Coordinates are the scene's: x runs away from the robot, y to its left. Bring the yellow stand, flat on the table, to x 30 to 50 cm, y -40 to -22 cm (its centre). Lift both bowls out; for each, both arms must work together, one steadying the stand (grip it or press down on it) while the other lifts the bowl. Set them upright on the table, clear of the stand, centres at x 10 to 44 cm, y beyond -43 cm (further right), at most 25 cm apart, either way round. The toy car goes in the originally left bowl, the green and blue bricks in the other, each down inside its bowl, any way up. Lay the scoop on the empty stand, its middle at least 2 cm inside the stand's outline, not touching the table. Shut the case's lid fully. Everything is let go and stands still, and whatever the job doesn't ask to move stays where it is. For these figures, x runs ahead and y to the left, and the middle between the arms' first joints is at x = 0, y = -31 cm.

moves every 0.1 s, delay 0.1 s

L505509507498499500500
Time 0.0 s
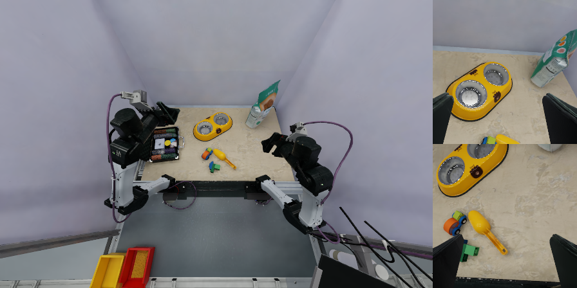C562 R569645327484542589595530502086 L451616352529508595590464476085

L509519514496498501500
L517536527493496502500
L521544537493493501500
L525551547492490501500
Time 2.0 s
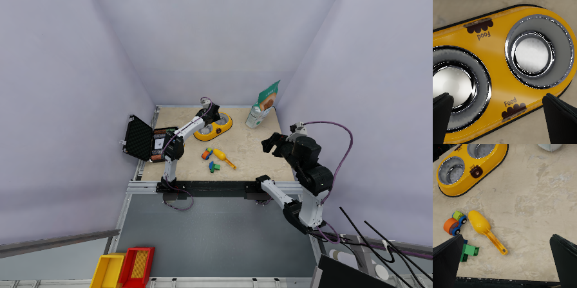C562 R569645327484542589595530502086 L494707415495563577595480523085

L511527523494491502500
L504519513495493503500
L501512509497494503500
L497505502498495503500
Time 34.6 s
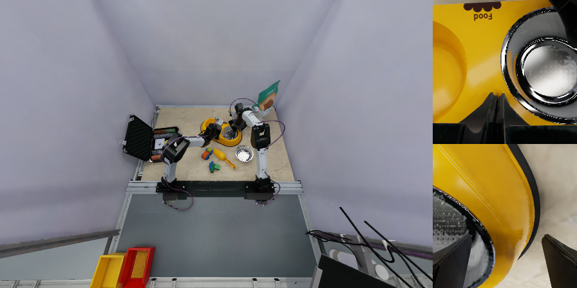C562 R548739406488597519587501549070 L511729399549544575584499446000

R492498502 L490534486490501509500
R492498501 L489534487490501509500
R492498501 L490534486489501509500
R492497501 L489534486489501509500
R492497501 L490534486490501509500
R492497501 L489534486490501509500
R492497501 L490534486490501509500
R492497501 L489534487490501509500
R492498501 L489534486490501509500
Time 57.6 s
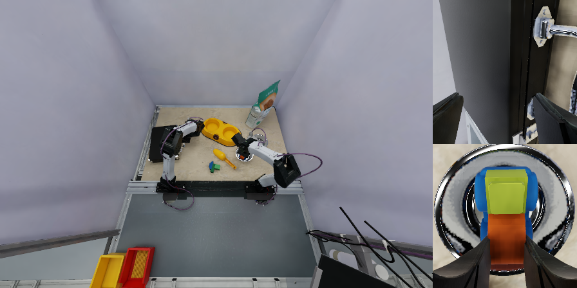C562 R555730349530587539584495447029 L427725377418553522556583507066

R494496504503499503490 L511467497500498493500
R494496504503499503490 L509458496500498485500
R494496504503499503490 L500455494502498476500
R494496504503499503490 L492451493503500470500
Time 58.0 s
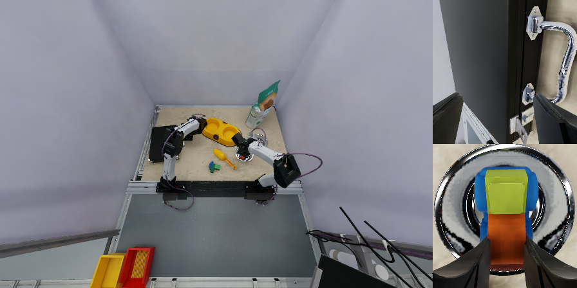C562 R555730349530587539585495447029 L433721378421557522559580508066

R494496504503499503490 L480454492504500465500
R494496504503500503490 L474463493503501462500
R495496504503500503490 L478476493501503465500
R495496504503500503490 L485485495500505468500
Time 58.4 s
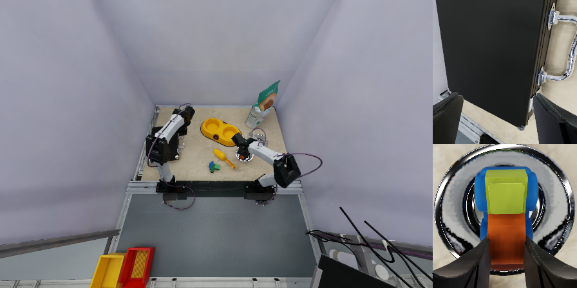C562 R555730349530587539585495447029 L428705377442577526581556516066

R496496504503500503490 L494492497499506475500
R495496504503500503490 L499496497499506481500
R496496504503500503490 L503498498499505488500
R496496504503500502490 L504497499500503493500
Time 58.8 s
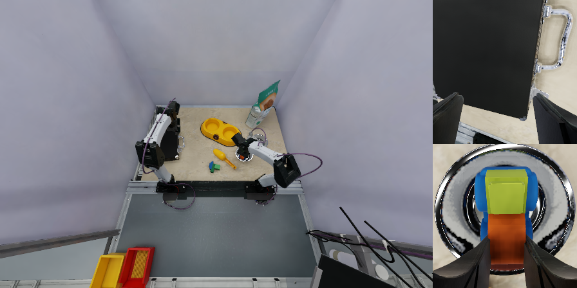C562 R555730349529587539585496447029 L422701375464589527593532517066

R496496504503500502490 L503496499500502496500
R496496503503500502490 L501496499
R497496503502500502490 L499495499
R497496503502501502490 L498495499
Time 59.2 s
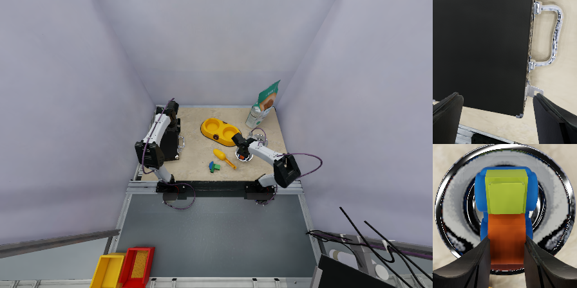C562 R555730349529587539585496447029 L423702375470592527595527513066

R497496503502501502490 L498495499
R497496503503500502490 L498495499
R497496503503500502490 L498495499
R497496503502500502490 L498495499
R497496503502500502490 L498495499
R497496503503500502490 L498495499
R497496503503500502490 L498495499
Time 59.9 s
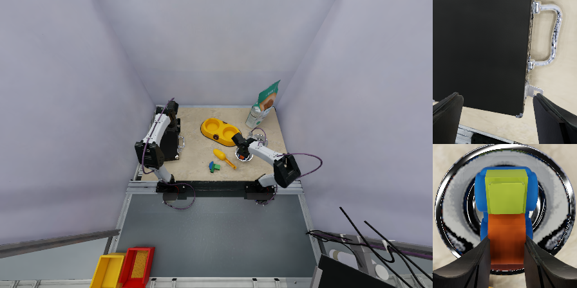C562 R555730349528587539585496447029 L423701375471592527596526513066

R497496503502500502490 L499496499
R497496503502501502490 L500497500
R497496503502500502490 L500498500
R497496503503500502490
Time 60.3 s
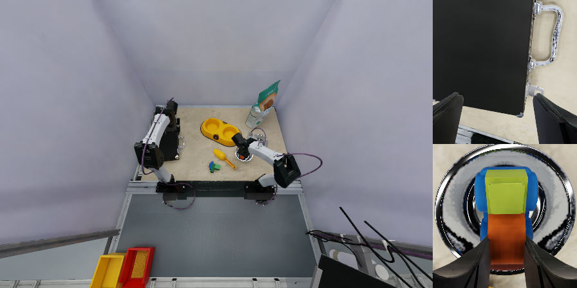C562 R555730349528587539585496448029 L423701375471592528596526514066

R497496503502500502490
R497496503502501502490
R497496503502501502490
R497496503502501502490
R497496503503501502490
R497496503503501502490
R498496503
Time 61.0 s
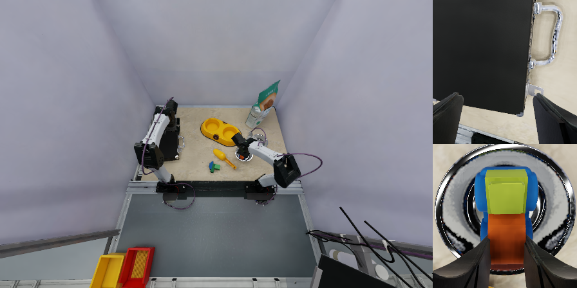C562 R554730349528587539585496448029 L423700375471592528596526514066

R498496503
R498496503502501502528
R498496503502500501528
R498496503502500501527
R499496503
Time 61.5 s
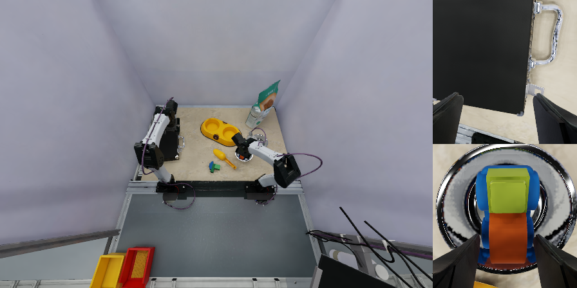C562 R554730349527588539585497448055 L423700375471592528596526514066

R500496503
R500496503
R500496503
R500496503
R500496503
R500482503
R501469503
R498451500502497500500
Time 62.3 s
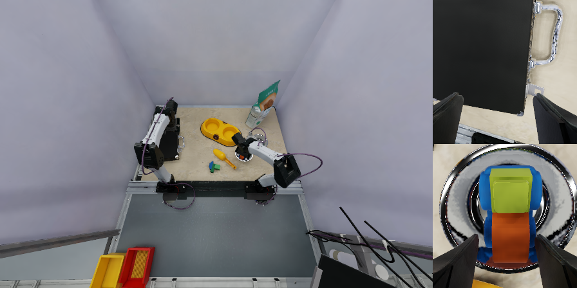C562 R553729350526588540585498448056 L423700375471592528596526514066

R497441493500492498500
R489456483497480496500
R482475475494469494500
R473499468491457492500
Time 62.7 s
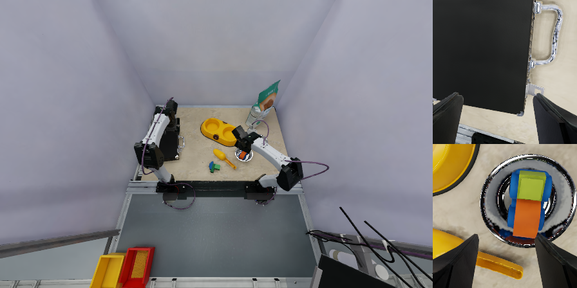C562 R548712352519586548589505456056 L423700375471592528596526514066

R466509468491449492500
R460513470493444493500
R456515472494441495500
R455516473495440496500
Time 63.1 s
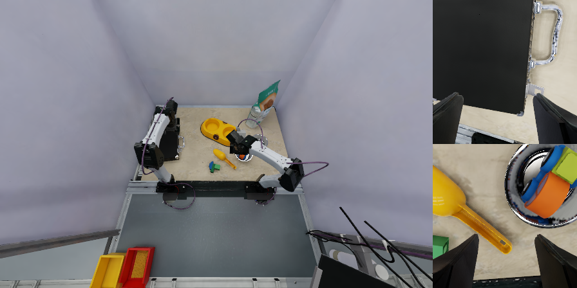C562 R537712344501588547600498501056 L423700375471592528596526514066

R453516475496439497500
R452518475496439497500
R451521474495439496500
R454520476495443496500
